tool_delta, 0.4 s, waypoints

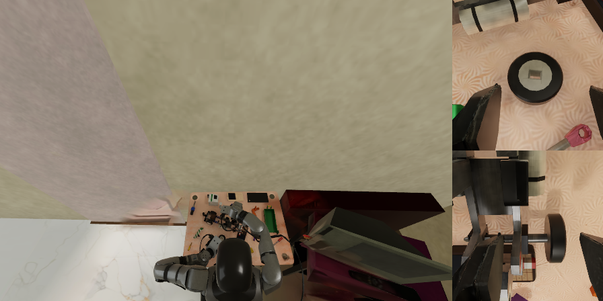R 79 1090 368, 0 100 -1, 36 1 93, 53. L -8 1122 251, 50 60 62, 77 1 -63, 61. Camera 1145, 2 77 64, 100 -2 0

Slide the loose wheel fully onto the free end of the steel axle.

R497501514500499500499 L500494515501499499501
